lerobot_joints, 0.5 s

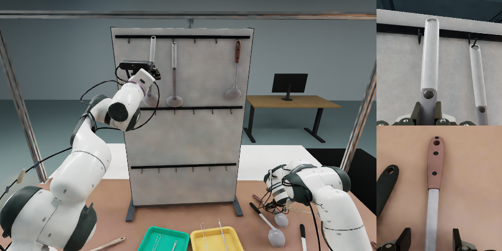R joints 19 37 -18 -113 81 161 -92, 675 -525 33, 44 20 -87, 39 -92 -1, 51. L joints 65 -36 -70 -90 -8 186 -26, 590 182 930, 94 -17 30, -17 -99 -1, 19. Camera -394 -2 1057, 92 1 -38, 2 -100 0
{"right_j1.pos": 18.6, "right_j2.pos": 36.5, "right_j3.pos": -17.9, "right_j4.pos": -112.9, "right_j5.pos": 81.2, "right_j6.pos": 161.1, "right_j7.pos": -91.7, "right_grip.pos": 58, "left_j1.pos": 64.9, "left_j2.pos": -35.5, "left_j3.pos": -69.5, "left_j4.pos": -89.6, "left_j5.pos": -8.1, "left_j6.pos": 186.3, "left_j7.pos": -25.7, "left_grip.pos": 21}

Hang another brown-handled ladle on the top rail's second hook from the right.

{"right_j1.pos": 18.1, "right_j2.pos": 36.5, "right_j3.pos": -17.5, "right_j4.pos": -112.7, "right_j5.pos": 81.2, "right_j6.pos": 161.4, "right_j7.pos": -92.0, "right_grip.pos": 58, "left_j1.pos": 65.0, "left_j2.pos": -35.5, "left_j3.pos": -69.5, "left_j4.pos": -89.5, "left_j5.pos": -8.1, "left_j6.pos": 186.3, "left_j7.pos": -25.7, "left_grip.pos": 0}
